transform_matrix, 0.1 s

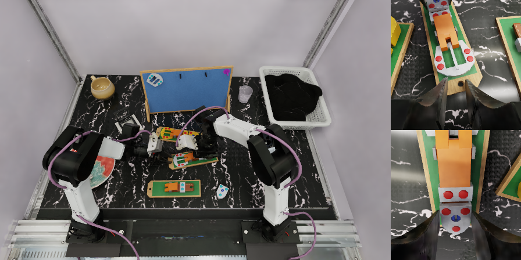R 307 -92 28, -4 25 -97, 98 20 1, 39. L 281 69 25, -5 -96 -29, -100 6 -3, 22. Camera -124 -21 889, 54 -2 -84, 0 -100 2
right matrix: -0.195 0.980 -0.042 0.307 0.948 0.199 0.247 -0.092 0.251 0.008 -0.968 0.028; gripper: 0.039
left matrix: -0.050 -0.998 -0.048 0.281 -0.290 0.060 -0.955 0.069 0.956 -0.034 -0.292 0.025; gripper: 0.022

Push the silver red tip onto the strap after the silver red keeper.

right matrix: -0.196 0.980 -0.042 0.308 0.947 0.201 0.250 -0.094 0.254 0.009 -0.967 0.028; gripper: 0.054
left matrix: -0.006 -0.999 -0.051 0.275 -0.323 0.050 -0.945 0.073 0.946 0.011 -0.323 0.015
